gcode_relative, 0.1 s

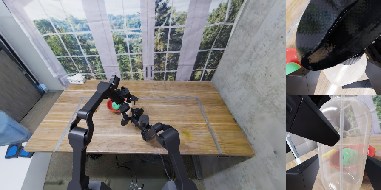R 461 76 118, 70 71 8, 70 -64 -33, 58. L 471 69 163, 23 -44 -87, -89 -46 0, 57. Camera -64 -42 797, 71 0 -71, 0 -100 0

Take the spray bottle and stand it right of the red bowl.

T1 G91 G1 X0.0 Y-0.8 Z-2.4 A-0.2 B0.1 C-0.2 S17.9
T2 G91 G1 X-1.2 Y0.4 Z1.1 A-0.4 B0.0 C-0.1 S74.7
